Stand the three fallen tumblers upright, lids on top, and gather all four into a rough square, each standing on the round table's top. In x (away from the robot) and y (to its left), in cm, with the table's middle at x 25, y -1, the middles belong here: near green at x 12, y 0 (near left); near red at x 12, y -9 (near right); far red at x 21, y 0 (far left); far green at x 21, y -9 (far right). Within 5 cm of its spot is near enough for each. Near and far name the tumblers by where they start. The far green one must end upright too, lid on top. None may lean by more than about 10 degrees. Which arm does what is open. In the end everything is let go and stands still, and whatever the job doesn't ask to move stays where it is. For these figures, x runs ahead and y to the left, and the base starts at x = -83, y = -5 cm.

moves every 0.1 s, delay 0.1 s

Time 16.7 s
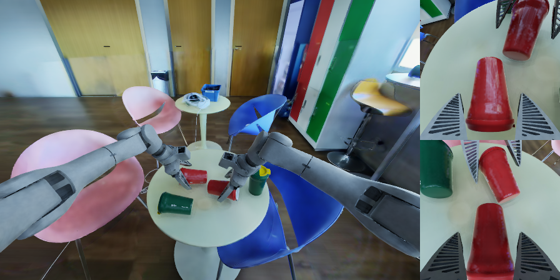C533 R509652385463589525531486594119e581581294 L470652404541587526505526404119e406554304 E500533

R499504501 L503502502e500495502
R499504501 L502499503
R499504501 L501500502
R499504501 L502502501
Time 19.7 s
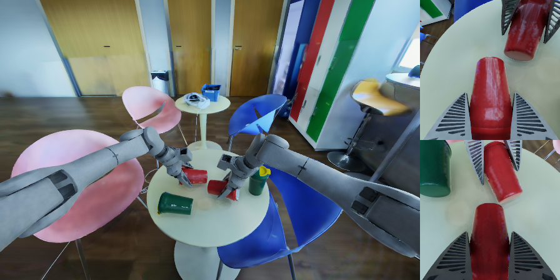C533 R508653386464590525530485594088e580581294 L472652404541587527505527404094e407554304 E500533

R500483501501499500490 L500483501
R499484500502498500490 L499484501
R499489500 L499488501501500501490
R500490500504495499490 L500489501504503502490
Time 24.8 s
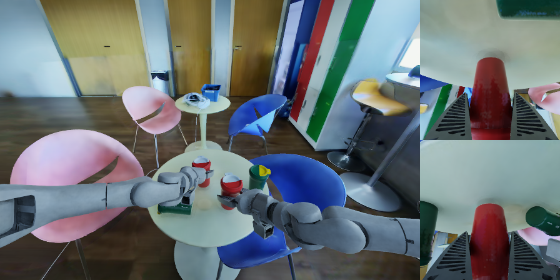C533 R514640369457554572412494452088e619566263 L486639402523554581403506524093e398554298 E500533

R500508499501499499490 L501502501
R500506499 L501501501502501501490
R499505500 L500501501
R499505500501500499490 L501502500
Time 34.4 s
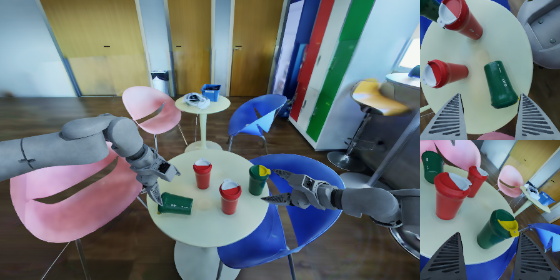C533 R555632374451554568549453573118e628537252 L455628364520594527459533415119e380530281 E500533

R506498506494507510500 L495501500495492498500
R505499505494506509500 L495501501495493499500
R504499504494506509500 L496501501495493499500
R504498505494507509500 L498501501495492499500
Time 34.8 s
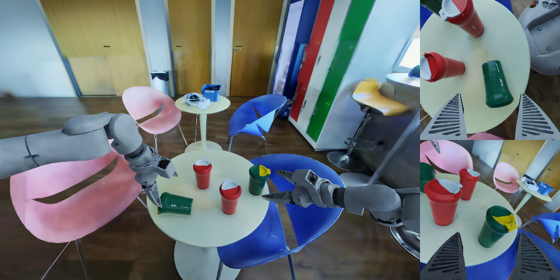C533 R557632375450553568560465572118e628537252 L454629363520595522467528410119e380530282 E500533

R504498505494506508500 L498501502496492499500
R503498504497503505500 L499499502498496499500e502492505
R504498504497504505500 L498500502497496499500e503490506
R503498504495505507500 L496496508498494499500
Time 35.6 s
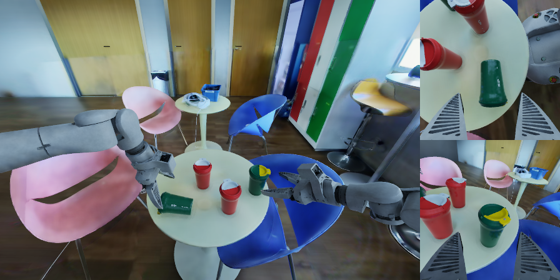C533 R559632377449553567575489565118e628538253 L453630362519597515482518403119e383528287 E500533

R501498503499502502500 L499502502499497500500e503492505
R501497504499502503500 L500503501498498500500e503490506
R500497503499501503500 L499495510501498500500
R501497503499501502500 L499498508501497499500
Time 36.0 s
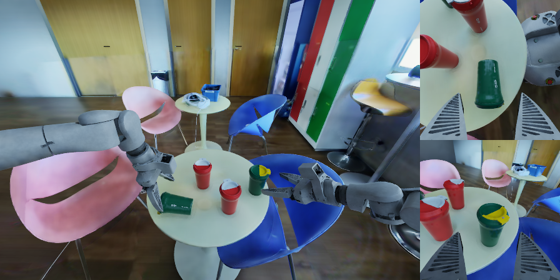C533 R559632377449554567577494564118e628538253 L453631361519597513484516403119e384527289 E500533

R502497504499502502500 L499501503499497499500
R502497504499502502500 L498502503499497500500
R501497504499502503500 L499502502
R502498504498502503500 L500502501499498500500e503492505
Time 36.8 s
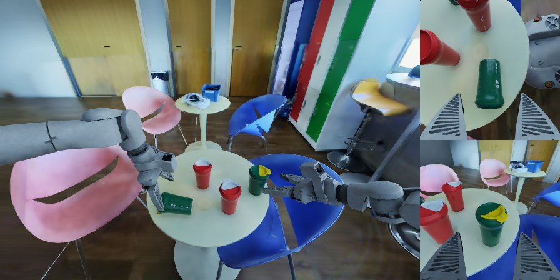C533 R560632377448554566579500562118e628538253 L453633361519598511489514402119e385525291 E500533

R501497504 L500499503
R501499502 L500499502
hold
hold
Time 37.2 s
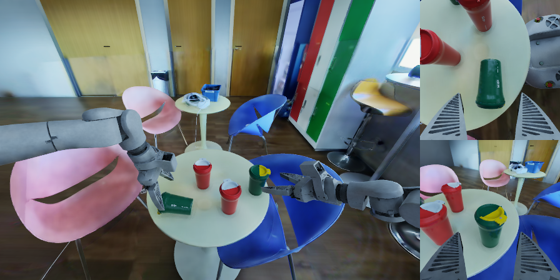C533 R560632378448554567579500562118e628537255 L453633362518598512489514402119e385525291 E500533

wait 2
R498502505 L501506501
R495505509 L502512501
R492509509 L503516500
R491511507 L504516500499502500500
R491511507 L504516500
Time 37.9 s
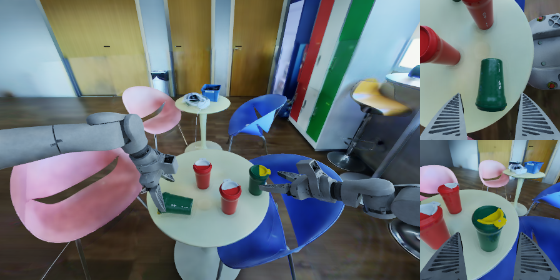C533 R557634382448553567579500561118e627536261 L454638363519598511490513401119e386527292 E500533

R492511508 L503515501
R492510508 L503514501
R493509506 L502513501e505500506
R494508505e496497516 L502512502e505500506
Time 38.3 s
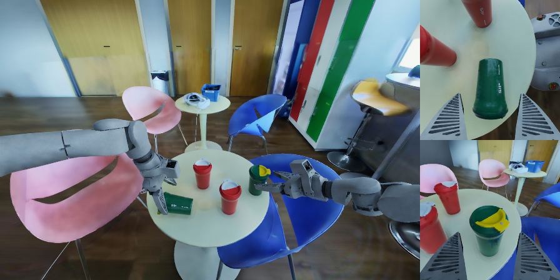C533 R554637386448553567579500561118e626536268 L454644362518598511489513401119e388529294 E500533

R495508505e496497516 L503506505
R495507505 L504507502
R495507504 L503509500
R495505505 L502509500
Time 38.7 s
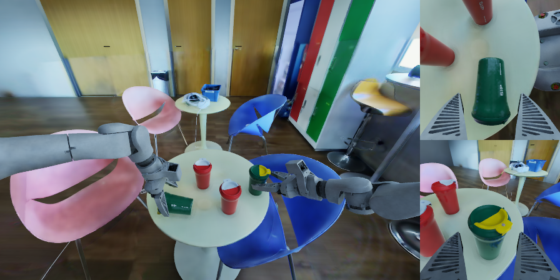C533 R552639388448553567579500561118e625536273 L455647364519598511489514402119e389529296 E500533

R496505504 L502508500
R497504504 L502507500
R498504503 L501507500
R498503503 L501507500
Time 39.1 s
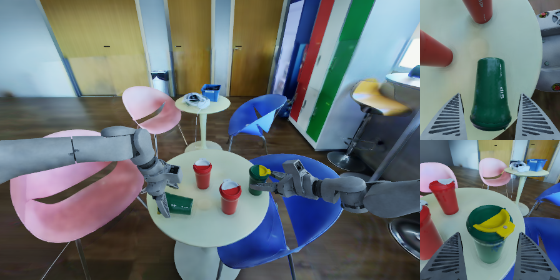C533 R551641390448553567579500561118e624537276 L456649364519598511489513402119e390531296 E500533

R498503503 L501506501
R498503503 L501505501
R498503502 L501505500
R498503502 L501504500
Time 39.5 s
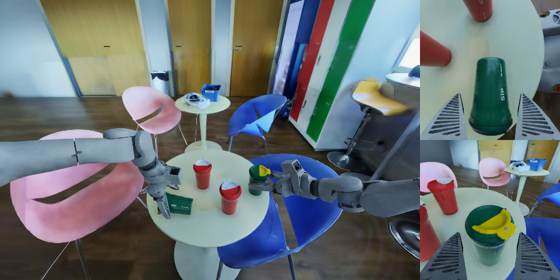C533 R550642391448553567579500562118e623538277 L456651364519598511489513401119e390531297 E500533

R499502502 L500504501
R499502502 L500504501
R499501502 L500504500
R499501502 L500503500
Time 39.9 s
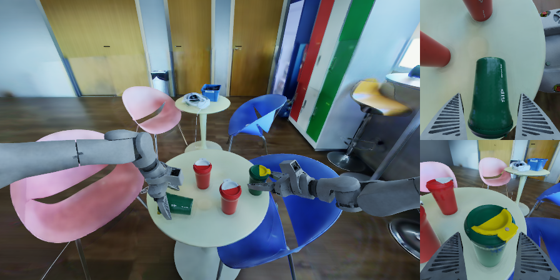C533 R549642391448554567579500562118e622538278 L457652364519598511489513401119e391532297 E500533

R499501502 L500503501
R499502502 L500504501
R499502502 L500504501
R499502502 L501504500
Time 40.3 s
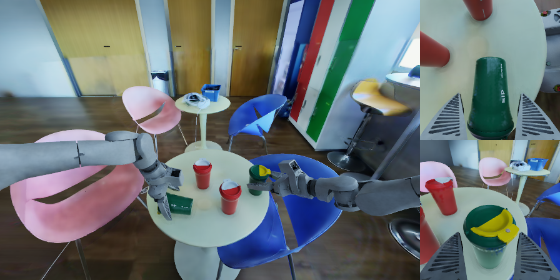C533 R549643392448554567579500562118e622539279 L457653364519598511489513401119e391532298 E500533

R499501502 L501503501
R499501502 L500504501
R499501502 L500504501
L500502500
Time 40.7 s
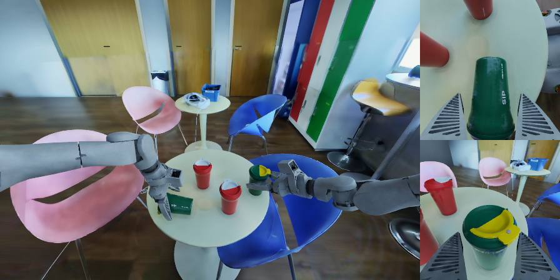C533 R548643393448554567579500562118e621539280 L457654364519598511489513401119e391533298 E500533

hold
hold
hold
R500500500500501500493 L500501500501501501493
R500500500500501500493 L500501499501501501493
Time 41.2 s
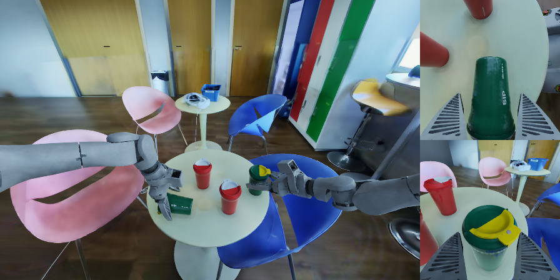C533 R549643393449553567579499561115e621539280 L457654365518598511488514402116e391533298 E500533

R499500499500500501485 L500500499500500501485
R500500499500500500485 L499500500500500500485
R500501499500500500485 L500500500500500500485
R500501499500500500485 L499500500500500500485
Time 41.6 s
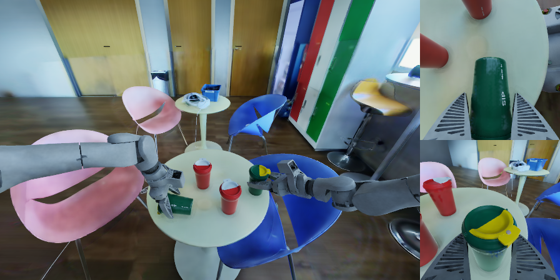C533 R548643393448553567579500561092e621539280 L457654364518598512488514402092e392533298 E500533

R501501500500500500485 L499500500500500500485
R501501500500500500493 L499500500500500500485
R501501500500500500493 L499500500500500500493
R500501500500500500493 L500500500500500500493
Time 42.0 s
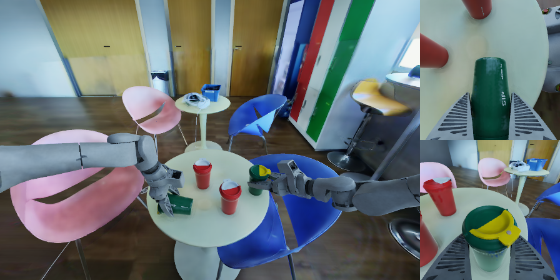C533 R548643393448553567579500561092e621539280 L457654364518598512488514402084e391533298 E500533

R500500499 L500496500500500500493
R500498499 L500492500
R500498499 L500490501
R500497500 L501489501
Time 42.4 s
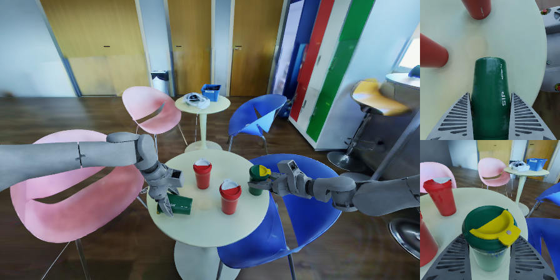C533 R548643393449553567579500561092e621539280 L457653364518598511488514402084e391532298 E500533

R500497500 L501490501501501500490
R500498499 L501491501
R499498498 L501492501
R499499498 L502493500
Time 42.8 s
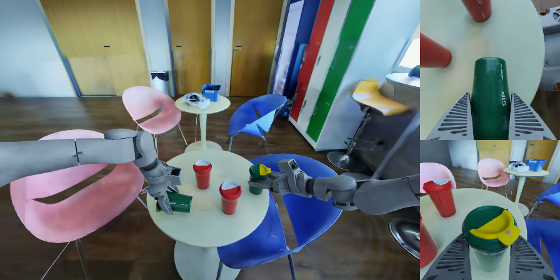C533 R548642393449553567579500561092e622539280 L457650364518598512487514402084e390531297 E500533

R500498499 L501493501
L501493501
L501493501
R499499499 L501494500
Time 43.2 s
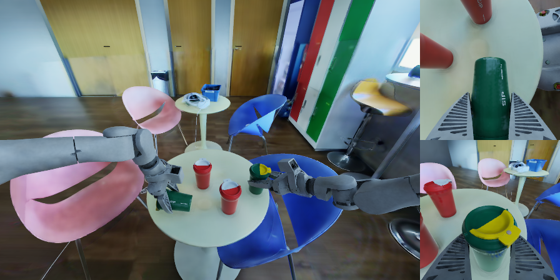C533 R549642393449553568579500561092e622538279 L457648364518598512487514402084e390530296 E500533

R498494499499498500490 L502490500504504500490
R497488500499496499490 L503486500507508500490
R498490501 L503490501505506500490
R499495501 L502496501
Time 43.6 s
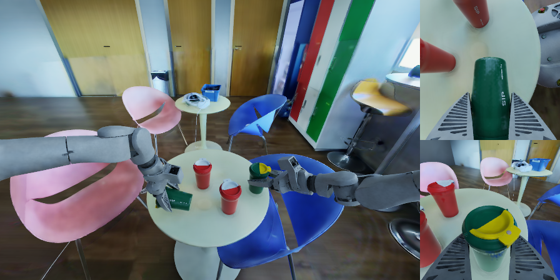C533 R548639393447554565577499563092e622537279 L457645364519597516481520404084e388529294 E500533

L502498501
L502499501
L502499501
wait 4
R497497501500498500490 L503495500506506500490
R494495501500495500490 L505490501511512501490
R493494504500494499490 L505490499512513501490
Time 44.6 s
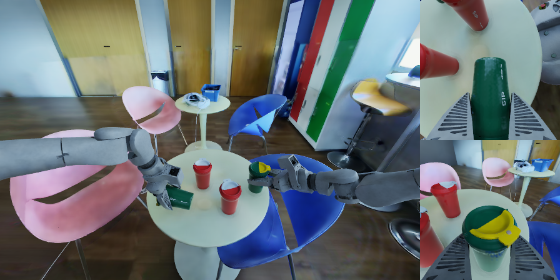C533 R547638392444554563575500566091e622536280 L459642365520595523472528408084e386528292 E500533

R491494506500494499490 L506490500513513502490
R488493507501494500490 L508493499513513503490
R487493507501495500490 L510495498512513503490
R485495506500495500490 L511497498512513503490
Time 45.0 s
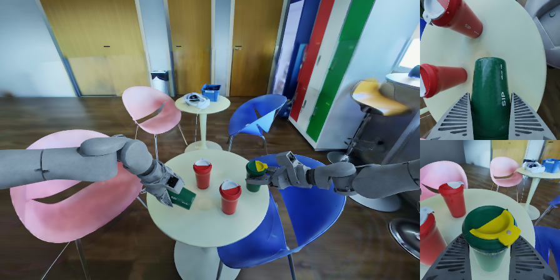C533 R543637393440555558569499572091e620535283 L462639366522590537454543422084e382528286 E500533

R484496507500494500490 L511498498513513504490
R485498507500494500490 L511500498513512505490
R485499506500495500490 L511501498512512505490
R484498506500495500490 L511502498512511505490
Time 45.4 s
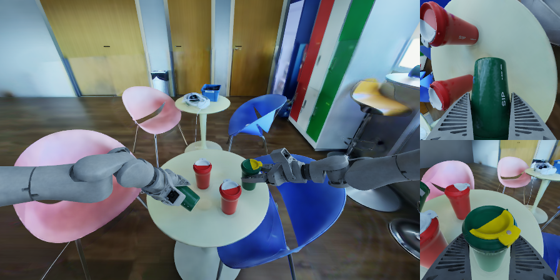C533 R537636395436556552563500578091e618536288 L467638367524583550437553442084e381531284 E500533

R484498505500494500490 L511502498512511506490
R484498506500494500490 L511502498513511506490
R484498506500494501490 L512501499513510507490
R484498506501494501490e491509509 L512502497512509507490
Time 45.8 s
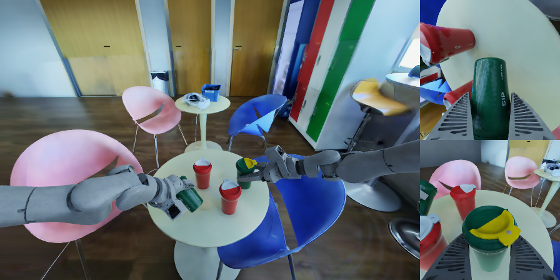C533 R531636396431556546556500583091e614537292 L471637367525574562424555465084e381535284 E500533

R484499506501495500490 L512502498512509508490
R485501504500495500490 L511503498513509509490
R484500504500494500490 L510503499513509509490
R483498506500494501490 L509504499512508509490
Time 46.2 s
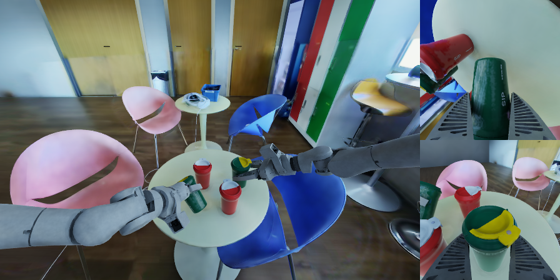C533 R527636397428556542550500587091e611539295 L476637367526565571415551485084e383541285 E500533

R482497506500494501490 L509504500513507510490
R483498505501494501490 L509504500513506510490
R483497505501495501490 L509504499512506510490
R488498504501497501490 L505504499507503506490
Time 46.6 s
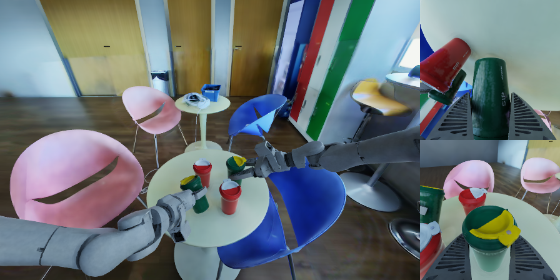C533 R521636399425556535542500591091e606542300 L481636368527552581407537506084e387549288 E500533

R489497504501497501490 L505504499507503506490
R488497505500496502490 L506502501510504508490
R488497505500497502490 L504504500507503507490
R489500504501496501490 L504505500508503508490
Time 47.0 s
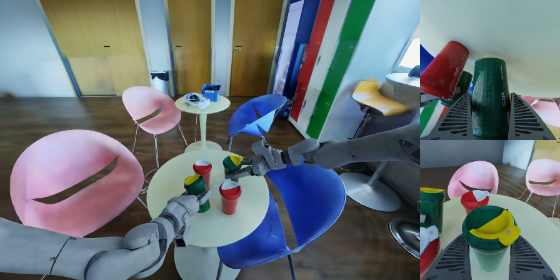C533 R517636400423556531537500593091e602545302 L483637368527545585405528515084e391554290 E500533

R488499503501495501490 L505503501510503509490
R491499504501497501490 L503506498507502507490
R491500503501497502490 L503506499508502508490
R491500503501496502490 L502506500510503510490
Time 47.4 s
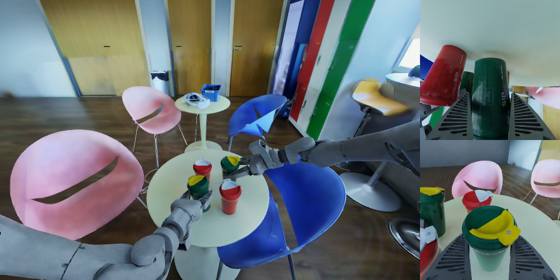C533 R515637400421555527532500595091e598548304 L485636368526536590403514522084e395559292 E500533

R492501502500497501490 L502507499507502508490
R494502502 L500507499503500504490
R495502503e493512500 L500505500502500502490e499510492
R496503502501499501490e493513499 L499505500e497509490
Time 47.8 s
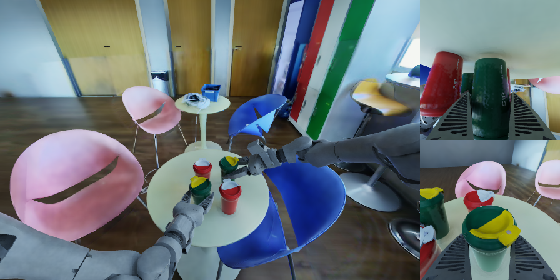C533 R513637401420554524528499596091e595552305 L487637369526530592403505525084e398563292 E500533

R501507500 L496510497
R498505500 L497507499500500501490
R497502501 L498503501502500501490
R497501502 L499502501
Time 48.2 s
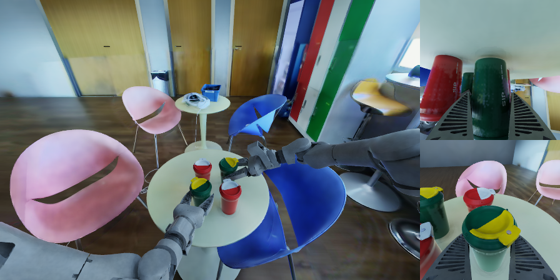C533 R514640400420555523528499596091e593555305 L486640368526530592404503526084e397565290 E500533

R496500502 L499502501
R495499502 L498501502501499501490e498506493
R496499502 L498501502e497507491
R496499503 L497508497
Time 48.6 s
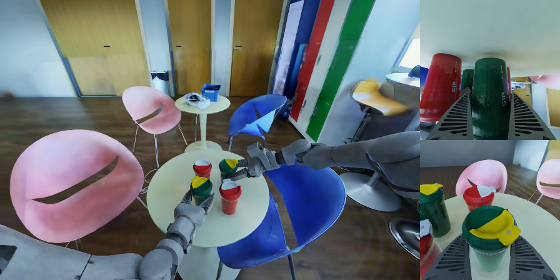C533 R514641400420555523528499596091e593556305 L487639369525529592403502526084e397566289 E500533

R496499502500499502490e492508501 L498506498
R496499502 L498502501501500501490
R497503501 L499502501
R497503500 L500503500
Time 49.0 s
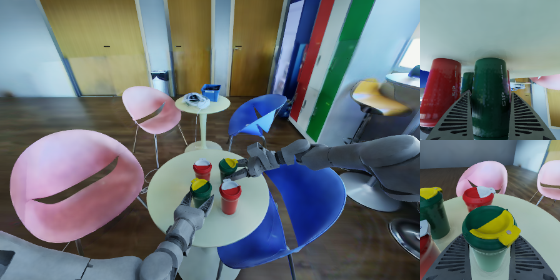C533 R513642401419554523527500596091e590559305 L486641368525529592403501526084e397568288 E500533

R497501501 L500502500501500501490e499506493
R497501501 L500501501e498507492
R497500501 L497506498
R497498501 L497505499
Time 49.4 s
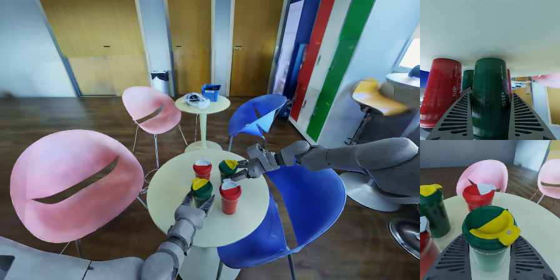C533 R513643400419554522527500596091e589560305 L487642368525528592404500526084e397569286 E500533

R497498502 L497501501
R497498502 L498500501
R497498502
R497498501
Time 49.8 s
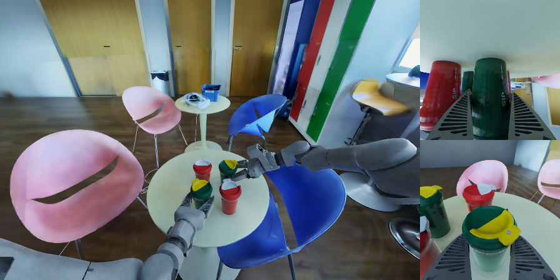C533 R513643401419554522527500596091e589560305 L487642368525528593404500526084e397569286 E500533

R498498501
R498498502
R500498503
R500499502
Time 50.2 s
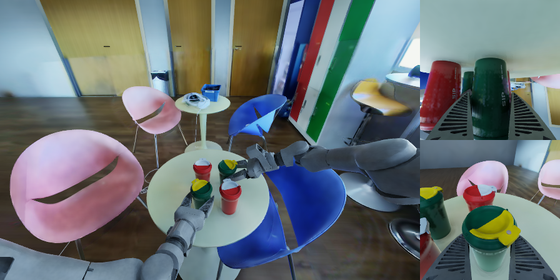C533 R513643401419554523527500596091e589560305 L487642368525528593403500526084e397569286 E500533

hold
hold
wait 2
R500500500500500500529 L500500500500500500537
R500500500500500500529 L500500500500500500537
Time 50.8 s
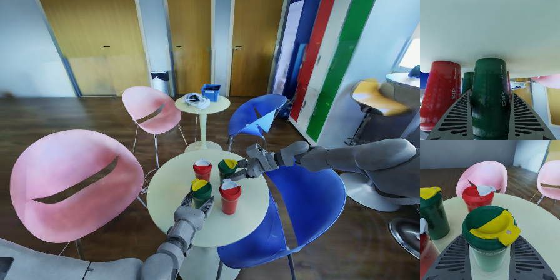C533 R513643401419554523527500596100e589560305 L487642368525528593403500526095e397569286 E500533

R500500500500500500519 L499501500500500500525
L499501500500500500505
hold
hold
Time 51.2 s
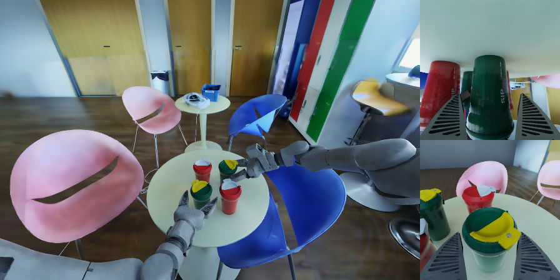C533 R512643401419554523527500596118e590559305 L486642368525528593403500526118e396569286 E500533

hold
R505496498 L500496495
R509492497 L498493490
R514491498 L497492487
R516492498 L496492488
R516492497 L497492488
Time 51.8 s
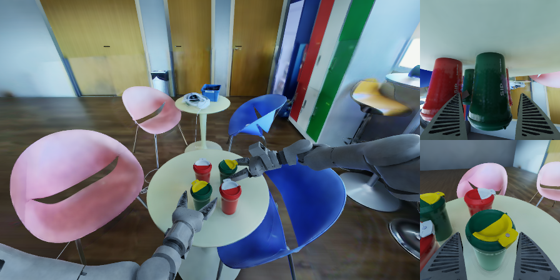C533 R515639400418553523527500596118e593556304 L485638364525528593403500526118e394568284 E500533

R516492496 L497491488e491500487
R516492497 L497491488e490500485
R515492497 L497496484
R511496497 L498498489
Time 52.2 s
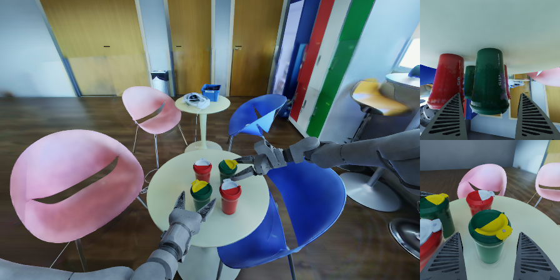C533 R520635399418553523527500596118e597553303 L484635360525528593403500526118e391567280 E500533

R511495497 L497496492
R513494496 L497494489
R515493496 L497492487
R515493495 L497492487e492499486
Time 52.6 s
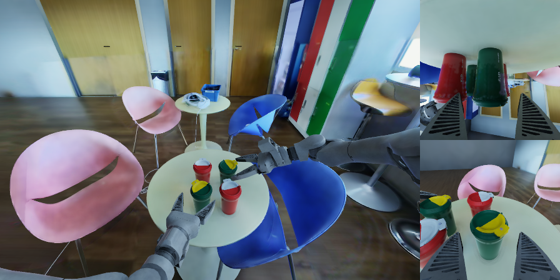C533 R524632398418553523527500596118e600550302 L483632356525528593403500526118e389566277 E500533

R515492494 L497492488e492500485
R515492494 L498496484
R515493494 L498494485
R515493494 L497492487
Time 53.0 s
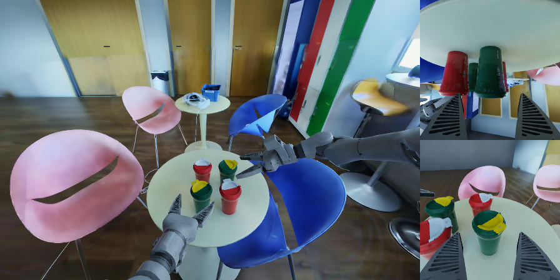C533 R528629397418553523527500596118e603547301 L482628352525528593403500526118e386565274 E500533

R511496495 L497496491
R506500497 L499499496
R503503497
R503503497
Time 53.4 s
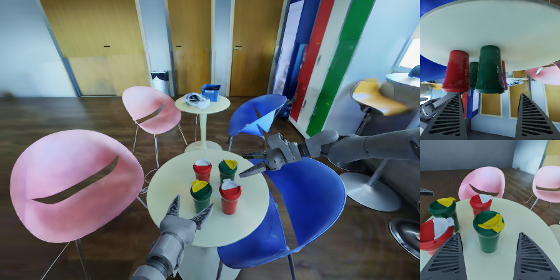C533 R530627397418553524527499596118e605546300 L481627350525528593403500526118e385564272 E500533

R503503497
R503503497
R503502498
R502501499
hold
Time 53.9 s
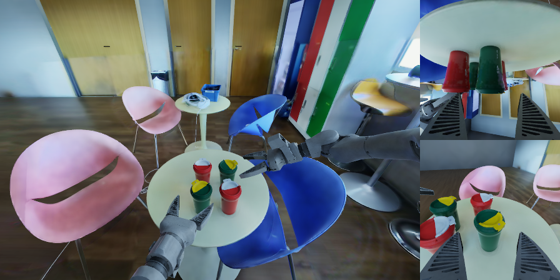C533 R531627396419553523527500596118e605546300 L481627350525528593403500526118e385564272 E500533

hold
hold
hold
hold
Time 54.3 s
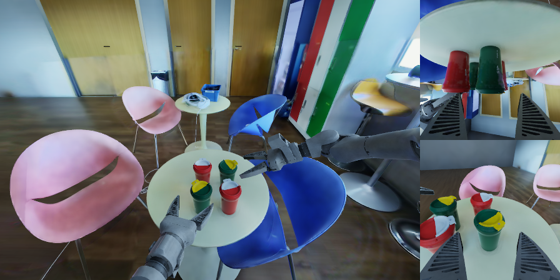C533 R531627396419553523527500596118e605546300 L481627350525528593403500526118e385564272 E500533

hold
hold
hold
hold
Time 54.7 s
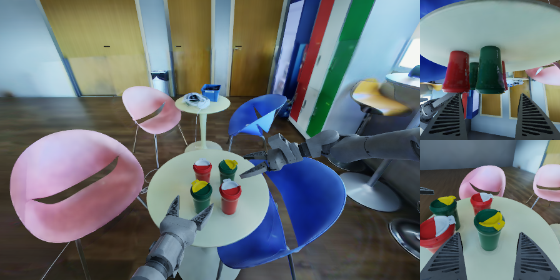C533 R531627396419553523527500596118e605546300 L481627350525528593403500526118e385564272 E500533

hold
hold
hold
hold
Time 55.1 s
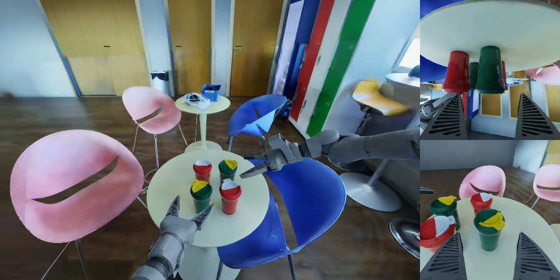C533 R531627396419553523527500596118e605546300 L481627350525528593403500526118e385564272 E500533

done
